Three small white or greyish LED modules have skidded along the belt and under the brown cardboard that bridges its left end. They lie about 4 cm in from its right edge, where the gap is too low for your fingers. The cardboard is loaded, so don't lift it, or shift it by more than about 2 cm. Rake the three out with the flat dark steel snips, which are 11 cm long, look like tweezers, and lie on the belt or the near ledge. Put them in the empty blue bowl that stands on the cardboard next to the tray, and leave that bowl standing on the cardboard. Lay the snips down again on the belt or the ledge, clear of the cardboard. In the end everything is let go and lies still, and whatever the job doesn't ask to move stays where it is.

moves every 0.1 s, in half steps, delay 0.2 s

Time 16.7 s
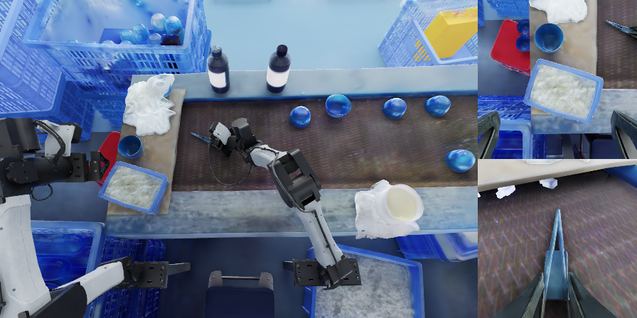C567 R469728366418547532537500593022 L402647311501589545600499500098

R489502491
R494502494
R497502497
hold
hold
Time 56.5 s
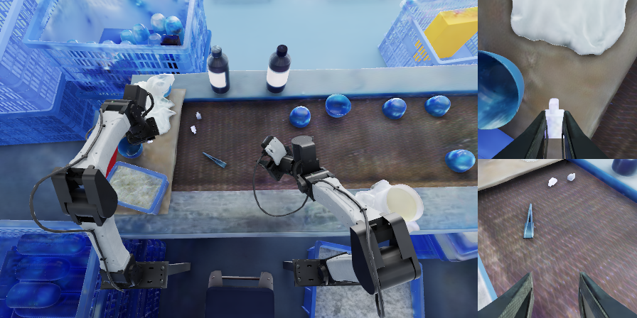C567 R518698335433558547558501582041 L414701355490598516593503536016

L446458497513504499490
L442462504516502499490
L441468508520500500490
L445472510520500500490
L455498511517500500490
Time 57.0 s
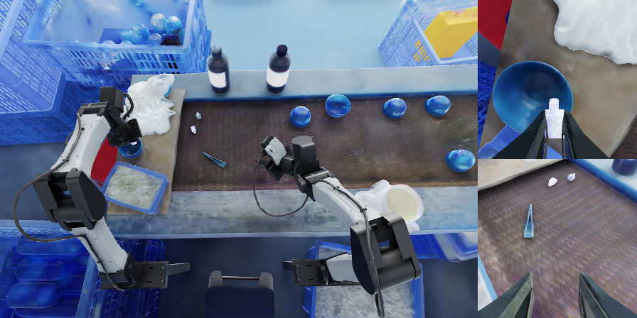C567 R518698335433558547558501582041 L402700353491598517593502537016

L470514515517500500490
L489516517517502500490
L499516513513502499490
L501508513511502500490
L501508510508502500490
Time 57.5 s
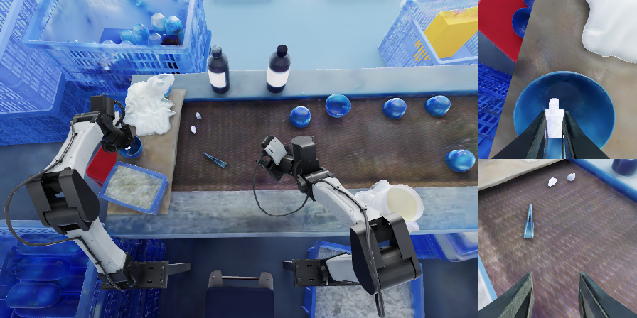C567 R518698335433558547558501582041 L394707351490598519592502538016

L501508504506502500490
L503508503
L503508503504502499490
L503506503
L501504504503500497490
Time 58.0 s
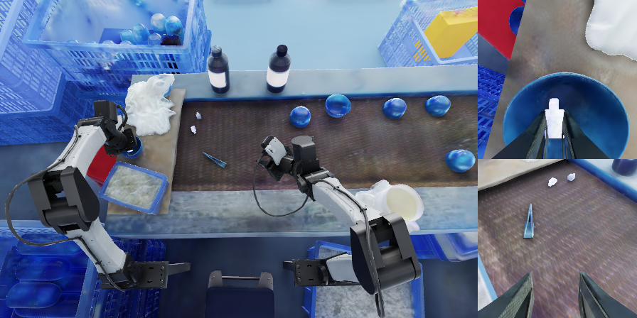C567 R518698335433558547558501582041 L395712350490598519593502537016

L503508503
L503510503
L501508501
L501504504
L503500506
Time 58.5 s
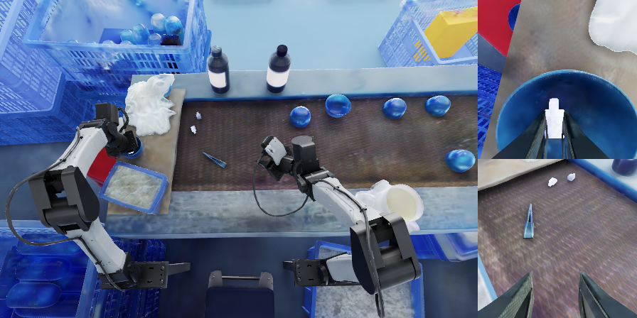C567 R518698335433558547558501582041 L395714350490598519593502537016

L501500504
L501500504
L501500504
hold
hold
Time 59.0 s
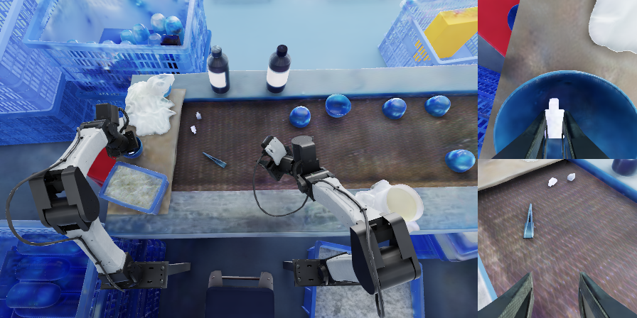C567 R518698335433558547558501582041 L395714350490598520593501537016

hold
hold
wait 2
L500500500499500501514
L500500500499500501512
L501500499499500501510
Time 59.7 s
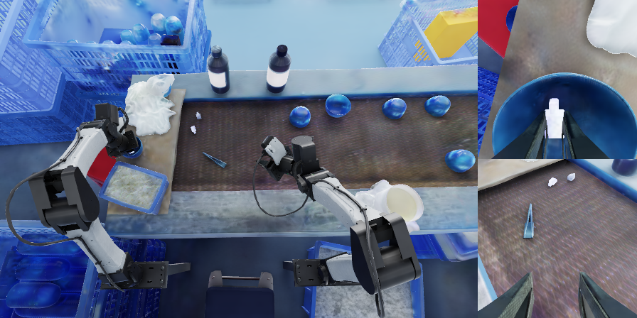C567 R518698335433558547558501582041 L395714351491597521593500537016

hold
hold
hold
L501502493496500499500
L503504486493500499500
L503482480490500499500
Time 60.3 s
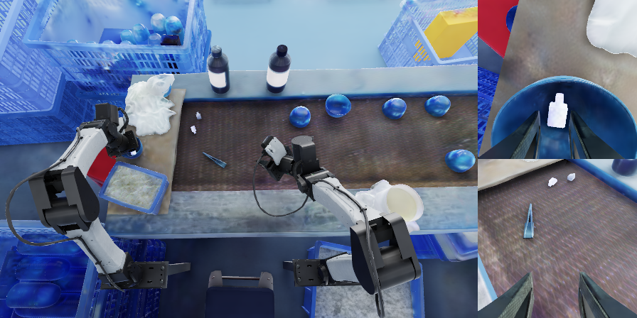C567 R518698335433558547558501582041 L395714351491597521593500537027

L503460477490500499500
L504418496501496501500
L501382516511492503500
L527388530517492506500
L549400536520492506500
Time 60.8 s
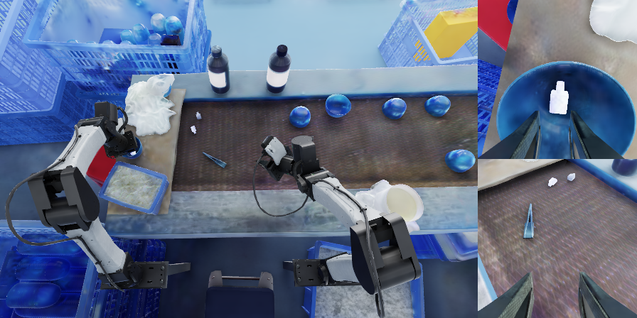C567 R518698335433558547558501582041 L395711349492598516593502538027

L556428526514494506500
L566454522510496504500
L565466526508494506500
L571478529508494506500
L578488533506494506500
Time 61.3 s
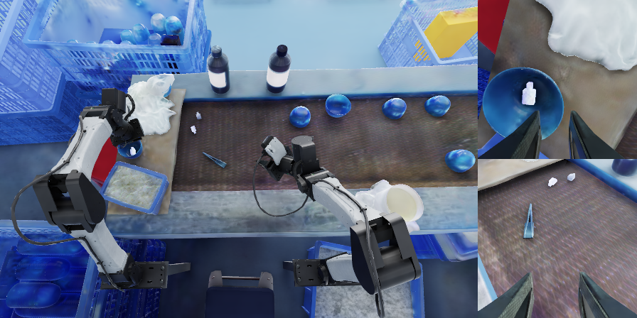C567 R518698335433558547558501582041 L406699356490597523592500539027

L579500532504494504500
L575502530503494506500
L571498529504494507500
L571494532506494509500
L572494533507494507500
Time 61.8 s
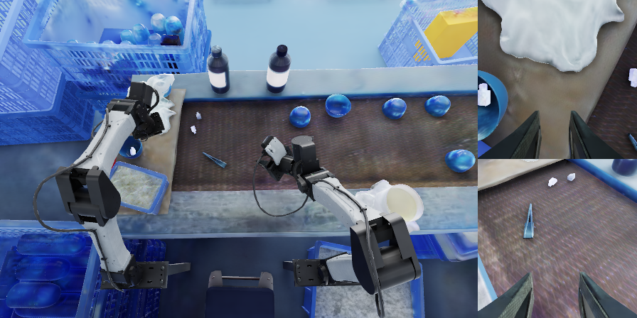C567 R518698335433558547558501582041 L422700362489596526593501538027

L572496536508494506500
L569500539510496504500
L565500543510496504500
L546498533510496504500
L539512534510496504500
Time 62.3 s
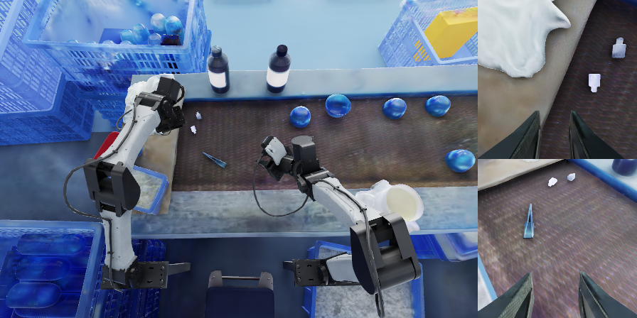C567 R518698335433558547558501582041 L439701370488594531593500536027

L535526536510496504500
L537534545513498504500
L528526534510498504500
L520524526508498503500
L511516523508496503500
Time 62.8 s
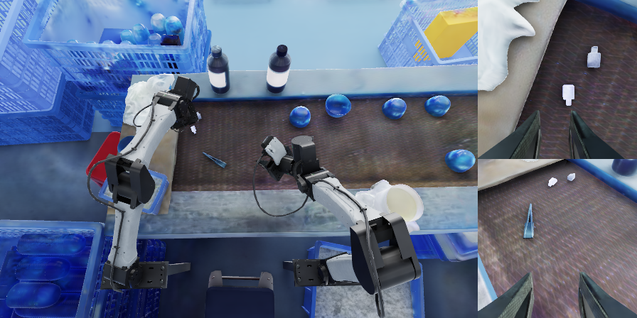C567 R518698335433558547558501582041 L447707376487593534593500536027

L507516524508496503500
L508518523508498503500
L508518520507498504500
L508512517507498504500
L508508517507498501500
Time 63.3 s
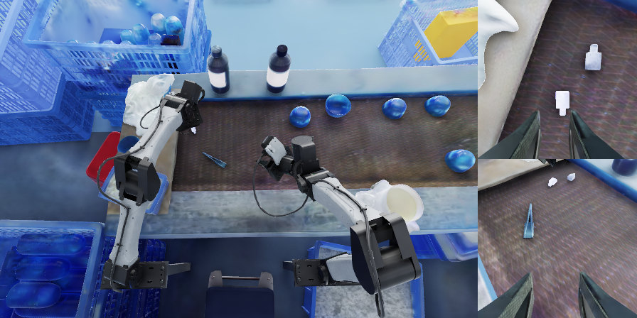C567 R518698335433558547558501582041 L449715378486593533593501536027

L507506516507498501500
L506504517507498501500
L508506517507498501500
L507502516507498501500
L507498513507498501500
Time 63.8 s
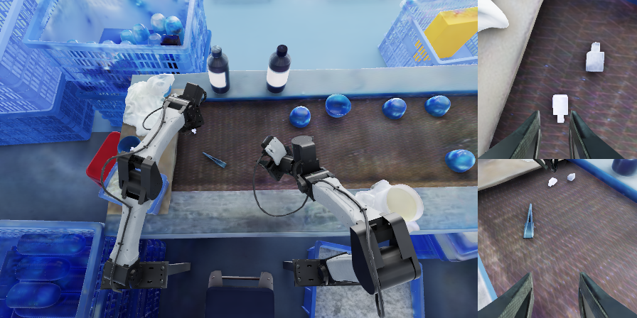C567 R518698335433558547558501582041 L450718379486593533593502536027

L506490511507498501500
L506488511507498501500
L506490511507498501500
L506490511507498501500
L504492510506498503500
L503496506
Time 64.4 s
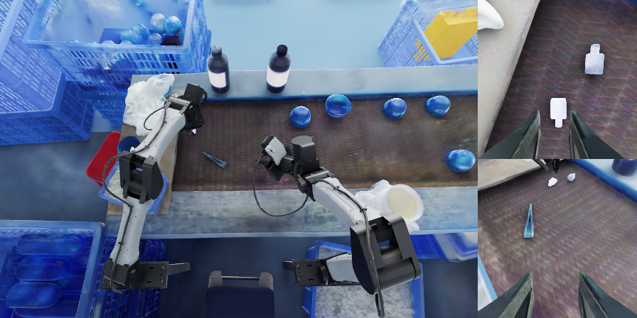C567 R518698335433558547558501582041 L450719380486593534593501536027

hold
hold
hold
hold
hold
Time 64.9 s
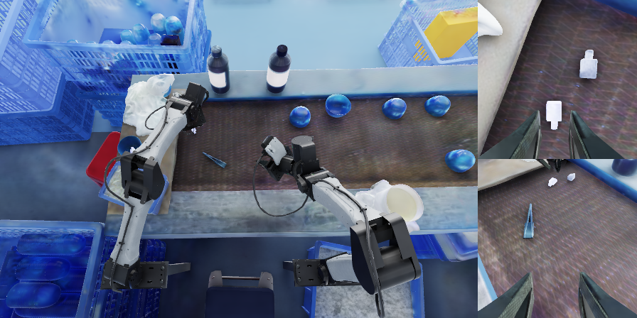C567 R518698335433558547558501582041 L451718381484592536593501537027

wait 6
L499510499500502500510
L499516499500502500510
L499522501500502500506
L501512507
L501510510
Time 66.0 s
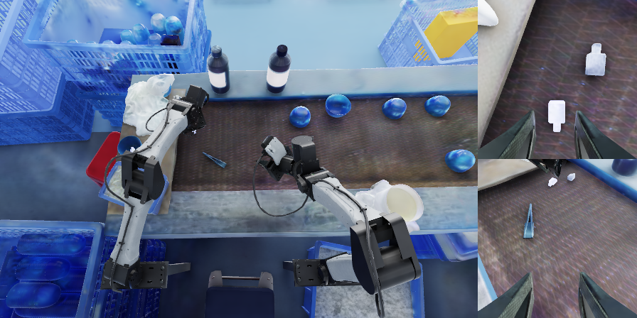C567 R518698335433558547558501582041 L450721380484593534593503537036

L500510506
L500510506
L501508507
L501512504
L500518503
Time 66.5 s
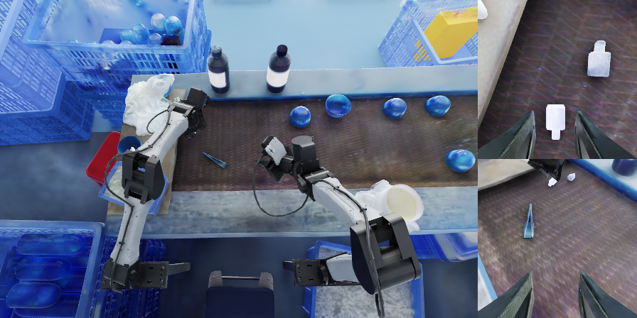C567 R518698335433558547558501582041 L451724381484592535593502537037

L499518501
L501512504
L500510503
L500506503
L499504501
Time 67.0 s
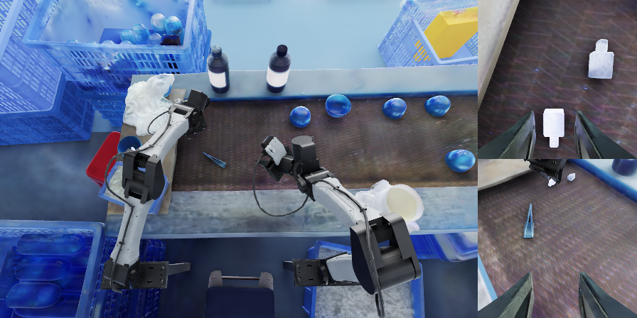C567 R518698335433558547558501582041 L451726381484592536593502537037

L499504501
L500504500
L500504500
hold
hold
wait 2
